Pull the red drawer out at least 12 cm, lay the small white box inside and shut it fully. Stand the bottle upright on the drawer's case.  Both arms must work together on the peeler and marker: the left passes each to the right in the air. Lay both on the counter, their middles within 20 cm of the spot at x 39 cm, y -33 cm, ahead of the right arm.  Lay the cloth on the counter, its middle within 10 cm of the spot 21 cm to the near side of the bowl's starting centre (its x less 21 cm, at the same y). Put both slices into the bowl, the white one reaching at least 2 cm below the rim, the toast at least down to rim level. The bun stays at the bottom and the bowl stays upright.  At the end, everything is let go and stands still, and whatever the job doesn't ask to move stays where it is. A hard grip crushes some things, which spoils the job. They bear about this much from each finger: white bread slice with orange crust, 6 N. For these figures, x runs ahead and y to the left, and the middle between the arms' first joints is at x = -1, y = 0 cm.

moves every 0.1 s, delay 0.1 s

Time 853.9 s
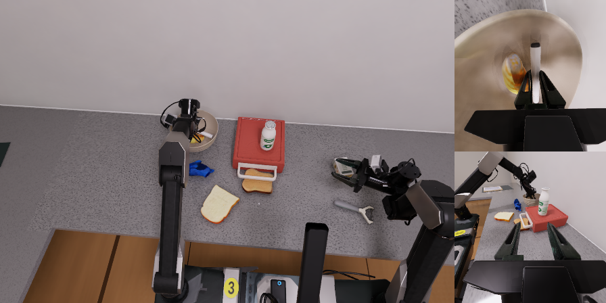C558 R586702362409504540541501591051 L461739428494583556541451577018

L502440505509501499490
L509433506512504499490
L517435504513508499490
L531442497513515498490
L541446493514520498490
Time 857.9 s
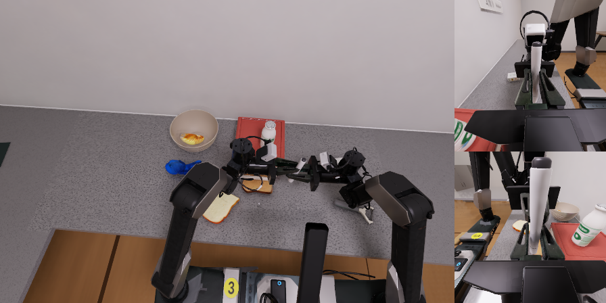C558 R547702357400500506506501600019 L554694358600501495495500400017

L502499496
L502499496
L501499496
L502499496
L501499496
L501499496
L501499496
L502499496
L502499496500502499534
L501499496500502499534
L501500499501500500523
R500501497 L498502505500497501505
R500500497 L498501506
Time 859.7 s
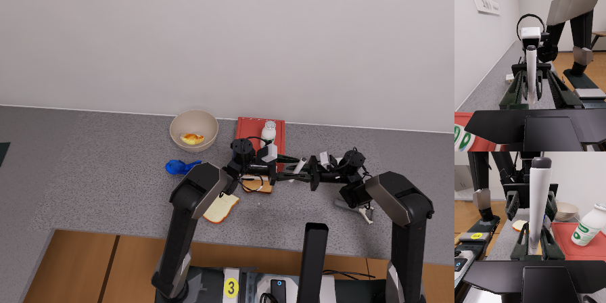C558 R549703357400500506506502600019 L553693356600500493493500400050

R530502506493509497490 L473500502
R537502508489514495490 L470500502
R541504511485518494490 L470499502
R544505512481522492490 L476500502
R545506514479524490490 L481500502
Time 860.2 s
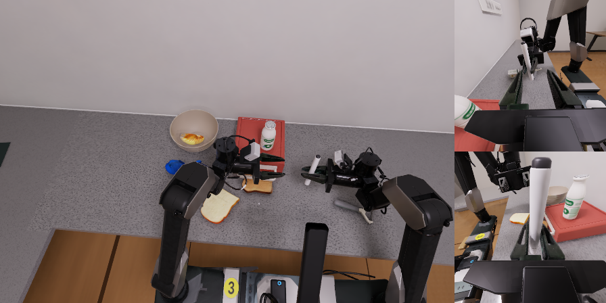C558 R565708361405515528531525592019 L540693357600500493493500400050

R546505511479524489490 L490500501
R547505510480524488490 L496500500
R549505509480523488490
R549507508479522488490
R551510506478521487490
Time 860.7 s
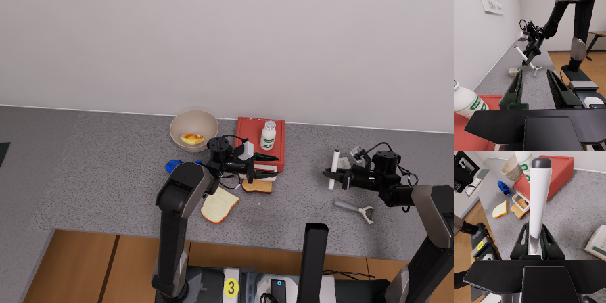C558 R585716365425547547566546560019 L537693358600500494494500400050

R552512504477521486490
R554516502476520486490
R554518500476518486490
R555524497474517486490
R555528494473516487490
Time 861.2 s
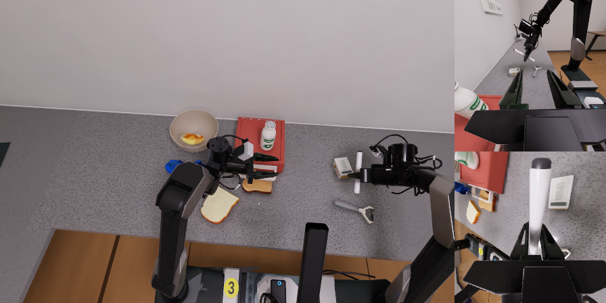C558 R609723364456581539590542514019 L537693358600500493493500400050

R556530491472515487490
R556532489471514487490
R555535486470512488490
R554537484470511489490
R546539484473509492490
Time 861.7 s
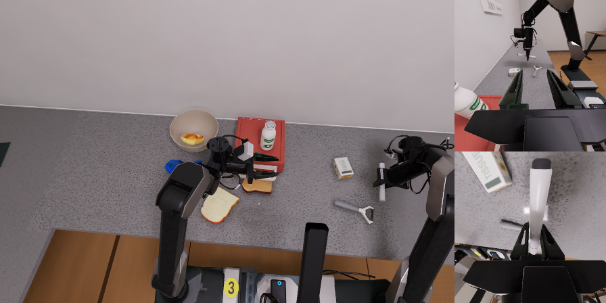C558 R638736357485599498596514476019 L537693358600500493493500400050

R539539485477507494490
R527536488483505496490
R518531491489504498490
R509522495494502499490
R505515497
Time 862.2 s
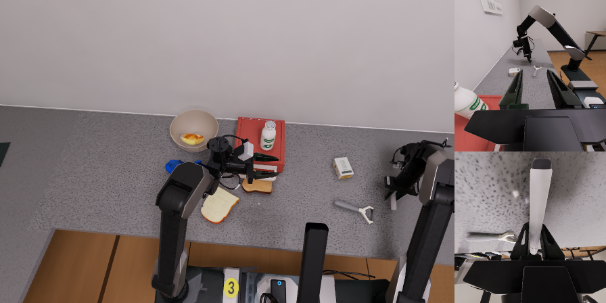C558 R649750352490596475594501467019 L537693358600500493493500400050

R502507499
R502503500
R502501500500500499524
R502500500500500499524
R502501500500500500517
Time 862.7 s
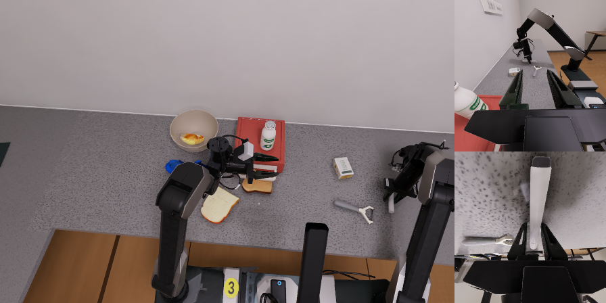C558 R649751352490596475594501467032 L537693358600500493493500400050

hold
hold
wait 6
R500492501501500499500 L496504497497497502500
R500485501 L492509495493493504500
R500474501503499499500 L486514491489488508510
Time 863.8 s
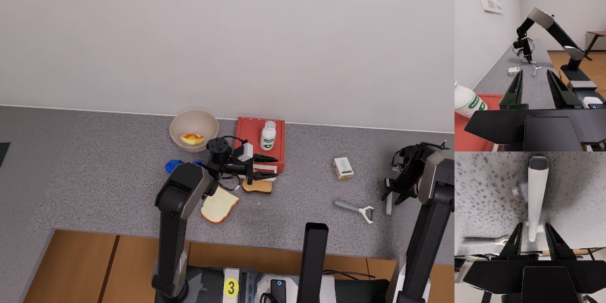C558 R650750352491596474594500466042 L536694356600502497497497400050

R500466502505499498500 L482519488486486511510
R501456503506500498500 L477522484483483514514
R501450504507500498500 L473525483482481517510
R501453504507499498500 L470526481482481519513
R501457503506499498500 L469525482483482520509
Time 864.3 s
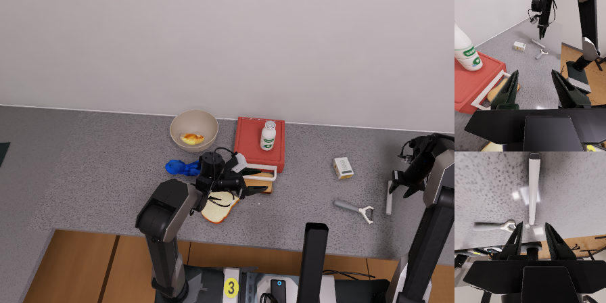C558 R650732353493598481594500467042 L524707351592532523532473409072

R500467502505500498500 L468525483485484521513
R500474502504500498500 L467525485485486522509
R500485500 L467524486486487523512
R500493500 L466523488487488524509
R499498499 L466522488488490524508
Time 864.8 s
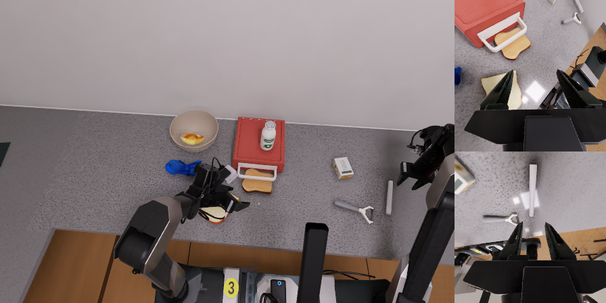C558 R650722354495599487594500467042 L506721343562572530567472431091

R499498498 L465523489488491525500
R499498499 L466524490488493525500
R499498499 L467525490488495525500
L473525491490497522500
L478522493492498518500
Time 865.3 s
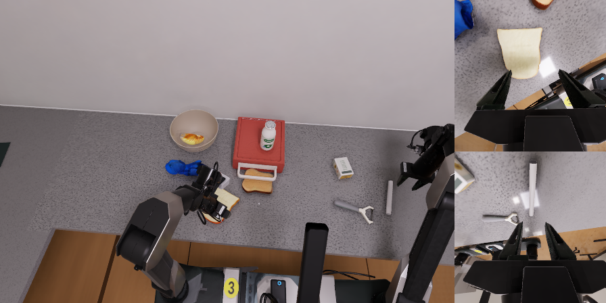C558 R650722354495599486594500467042 L488733338522595520583493444095

L485518496494499512500
L491516497496499508500
L496510499498499504500
L499504499
hold
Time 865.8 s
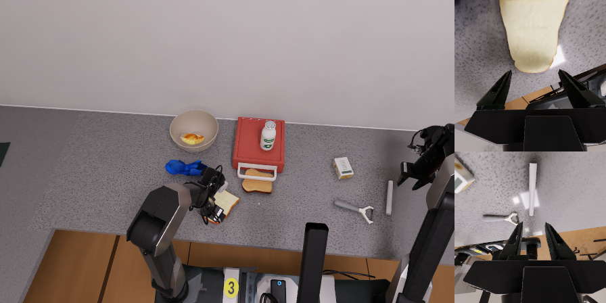C558 R650722354496599486594500467042 L484739338510598515584500446095

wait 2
L500503500
L500506501500501501500
L499508502
L499508502500502501500
L499507502
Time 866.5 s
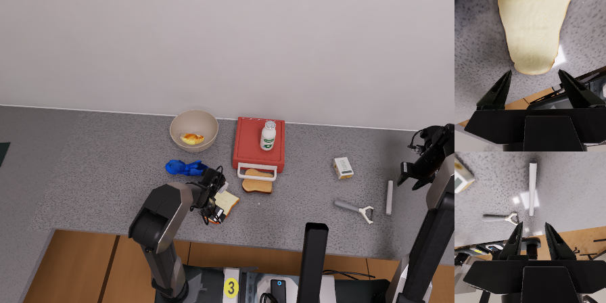C558 R650722354496599486594500467042 L484741338510598515583500444095

L499507502499501500500
L499508502499501500500
L499508502
L499508501500501500500
L499508501
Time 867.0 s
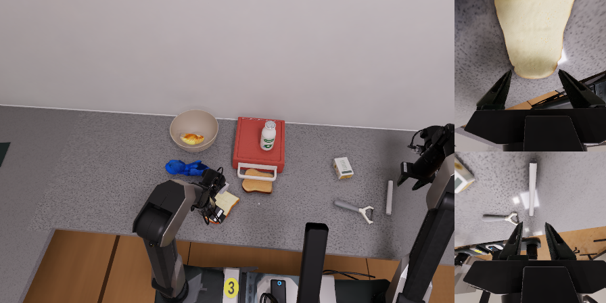C558 R650722354496599486594500467042 L484744339510598516582501443095

L499507501499501500500
L499507501
L499507501
L499508500
L500509499
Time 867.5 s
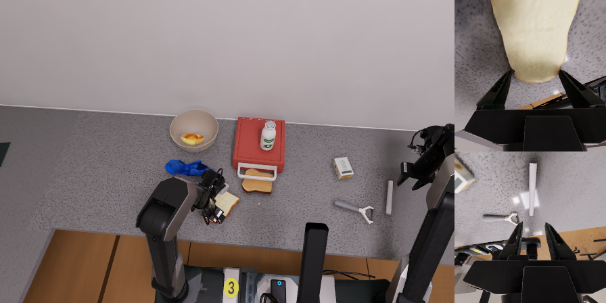C558 R650722354496599486594500467042 L484747340510598515581501442095

L500506499
L500506500
L500506501
L499505500
L499502499
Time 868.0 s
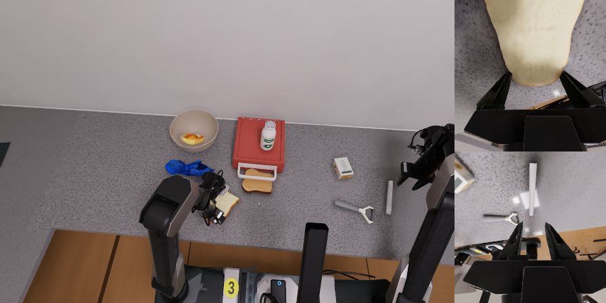C558 R650722354496599486594500467042 L484750340510598515581501442095

L500501500500500500495
L500500500500500500495
L500500500500500500495
L500500500500500500495
L500500500500500500495
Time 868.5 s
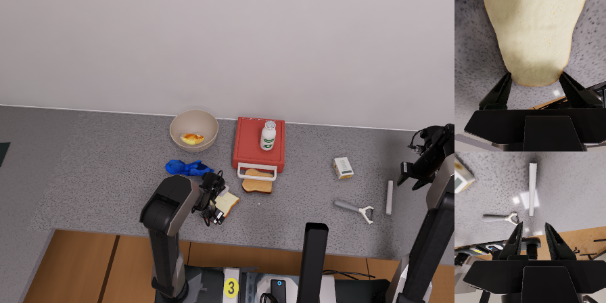C558 R650722354496599486594500467042 L484750340510598515581501442088

L500500500500500500495
L500500500500500500495
L500500500500500500495
L500500500500500500495
L500500500500500500495
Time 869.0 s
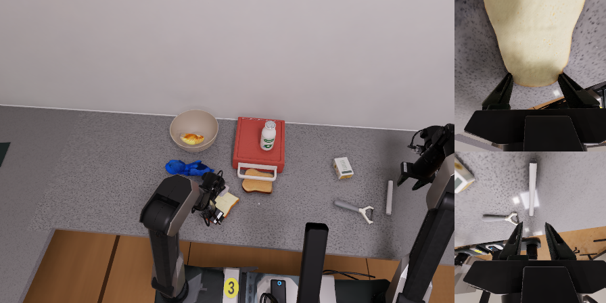C558 R650722354496599486594500467042 L484750340510598515581501442084

L500500500500500500508
hold
hold
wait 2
L500492500
L500484500
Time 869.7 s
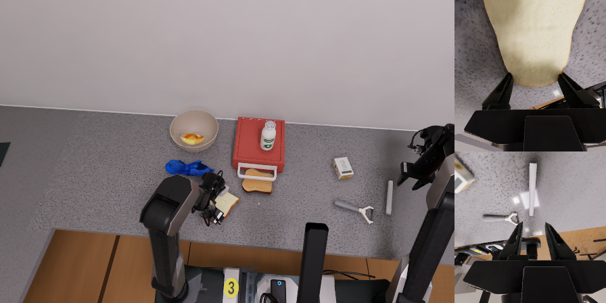C558 R650722354496599486594500467042 L484750339509599514581500442084

L500473500
L502465504
L502468504
L502473504
L501485502
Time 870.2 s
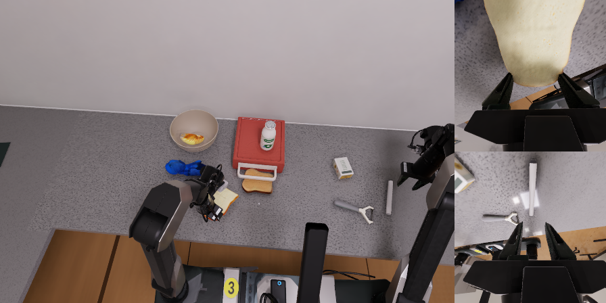C558 R650722354496599486594500467042 L483738339509599513582500442084

L502493502
L501498500
hold
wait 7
L500494504
L500487507501499500500
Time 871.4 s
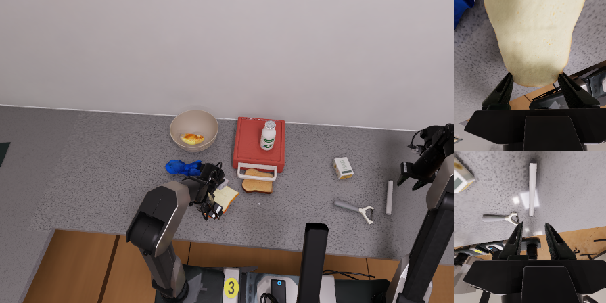C558 R650722354496599486594500467042 L483736339509599514581501442084

L501479519502496499500
L500474528502494499500
L498471543504491498500
L497471552504489498500
L494475560504488498500
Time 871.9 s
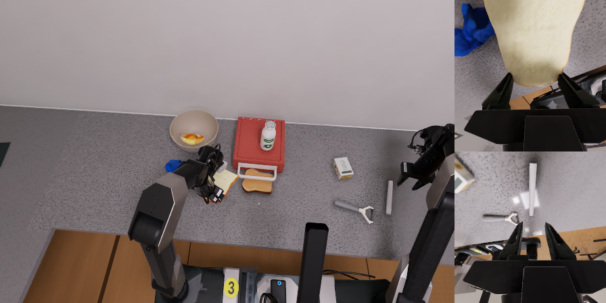C558 R650722354496599486594500467042 L484724351510598519586501449084

L491479564505487498500
L486487565505486499500
L482492565505486499500
L478502565504486499500
L474508564504486499500
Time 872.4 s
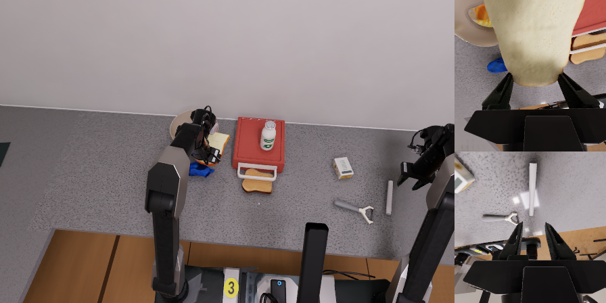C558 R650722354496599486594500467042 L479715381508595529595501469084

L471517559504487499500
L470522555504488499500
L473527544502490499500
L477530535500492500500
L485531521499495500500
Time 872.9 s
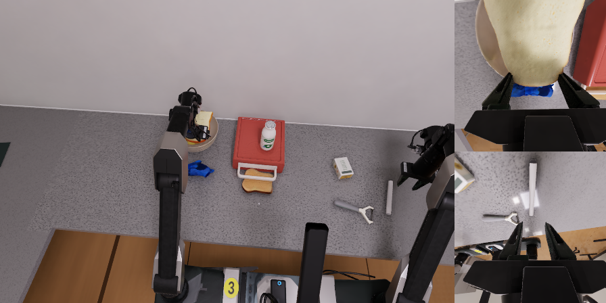C558 R650722354496599486594500467042 L467724409503593536599501490084

L490530513499497500500
L494524504
L496520501
L497515499
L497510499
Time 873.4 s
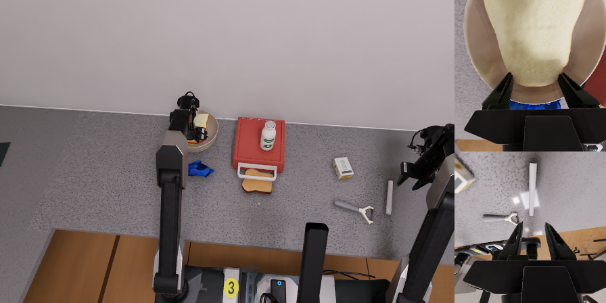C558 R650722354496599486594500467042 L465733412503594535600500492084

L497504500
L497502500
L497501500499499500514
L497501500499499500512
L497501501500499500507
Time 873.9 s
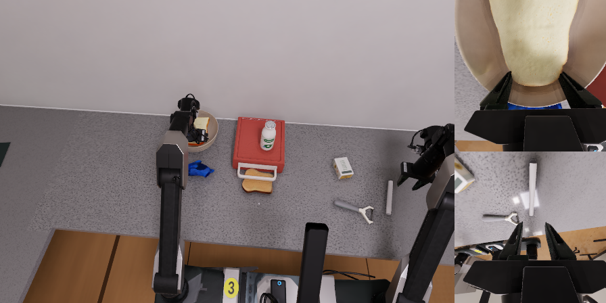C558 R650722354496599486594500467042 L465735412502594534600500492091

L497502500
L497501500
L498501499
hold
hold
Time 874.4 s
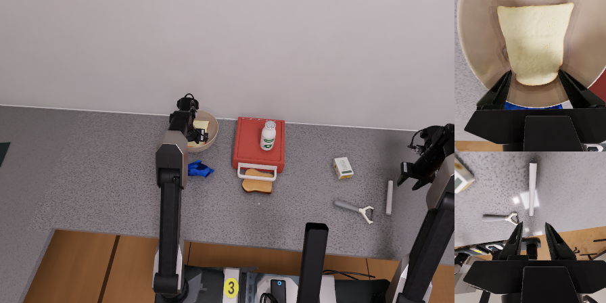C558 R650722354496599486594500467042 L464735412502594535600500493095

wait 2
L500493500
L500486499
L504476499502500500500
L509470499504500500500
L522464497505500499500
L533461494505500499500
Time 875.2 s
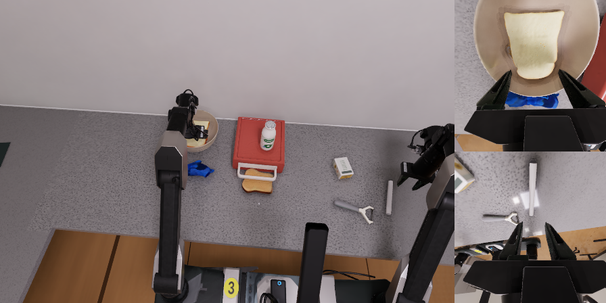C558 R650722354496599486594500467042 L467725411502593537600499495095

L547463491506501499487
L555467489506501498487
L561471483505501498479
L563475480505501498485
L564483475503501498479
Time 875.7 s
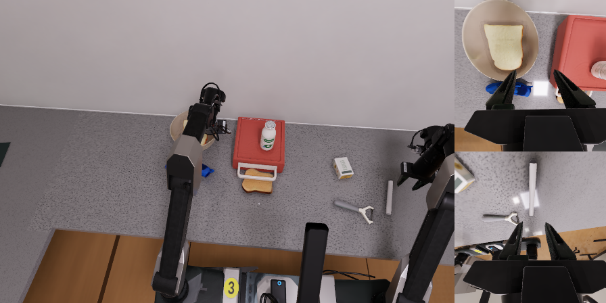C558 R650722354496599486594500467042 L491711404504589545600496498069

L563488471502501498486
L560498467499501499479
L559504464498501500485
L555514461496502502479
L553522459495502504485
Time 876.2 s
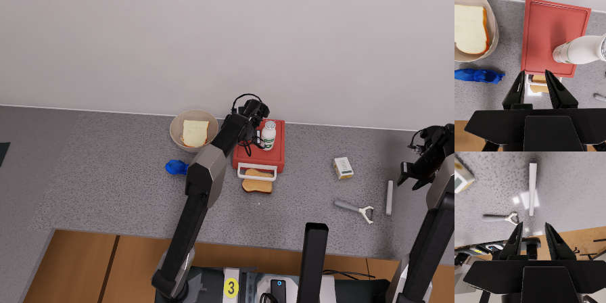C558 R650722354496599486594500467042 L516709391506589545600494500039

L548529458495502504478
L546535457495503505485
L539538456497502504479
L537540457499502503486
L528538463500502503500
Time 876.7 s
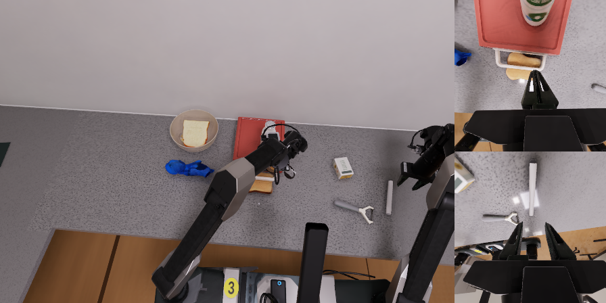C558 R650722354496599486594500467042 L538723372501592540600498501002

L523533471
L514526481501501501500
L509522488
L504512494
L502505497
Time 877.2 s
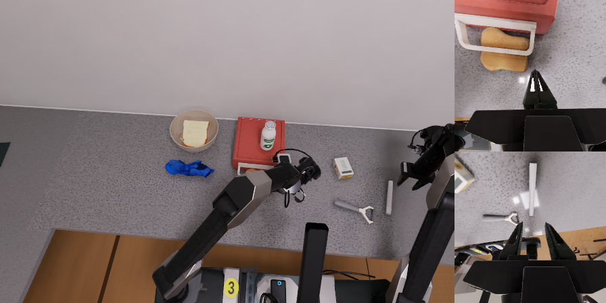C558 R650722354496599486594500467042 L546736362500591540600500500000

hold
hold
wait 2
L502499499
hold
hold
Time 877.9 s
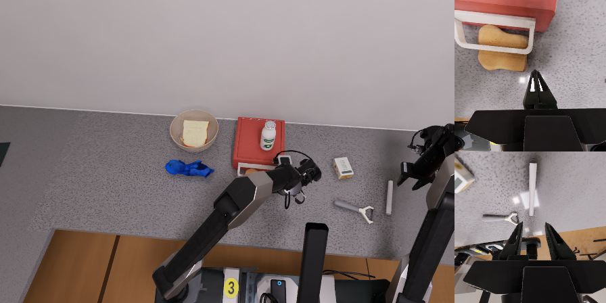C558 R650722354496599486594500467042 L546737361500591541600500500000

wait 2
L500506503
L499511506
L499518510
L497524513
L496525513
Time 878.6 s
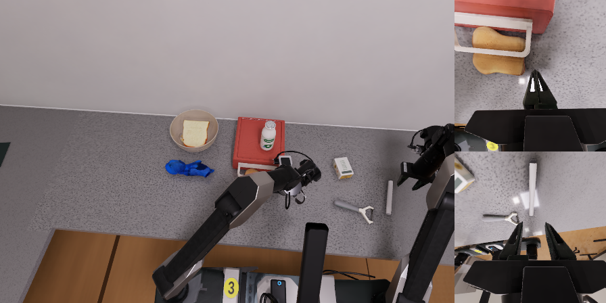C558 R650722354496599486594500467042 L547742364501591542600500499000

L496523511
L498516507
L498512506
L495507502
L490503500
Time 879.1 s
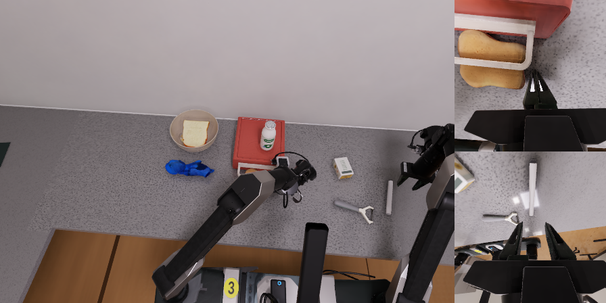C558 R650722354496599486594500467042 L546749367500591542600500499000

L484501495
L481497493
L478498490
L477499488
L477499488
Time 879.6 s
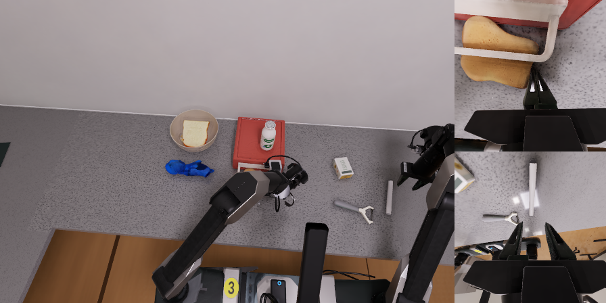C558 R650722354496599486594500467042 L538750363500591541600501499000

L477499488
L476499490
L476499490
L475499491
L476499492
